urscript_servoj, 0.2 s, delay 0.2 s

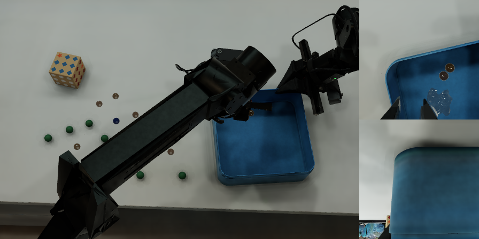R joints -1 137 118 -73 -41 84, 458 -193 56, -5 66 -75, -100 -7 1, 3. L joints -47 141 137 -66 -14 -36, 404 -73 91, 37 -9 -92, -16 -99 3, 21. Camera 26 0 872, 40 3 -91, 2 -100 -2
servoj([-0.0090, 2.3995, 2.0640, -1.2824, -0.7239, 1.4582]) # right
rq_move(247) # right
servoj([-0.8257, 2.4580, 2.3910, -1.1574, -0.2402, -0.6285]) # left
rq_move(196) # left

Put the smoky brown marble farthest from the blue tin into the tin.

rq_move(255) # right
servoj([-0.7471, 2.2584, 2.1045, -1.1338, -0.1650, -0.5582]) # left
rq_move(198) # left
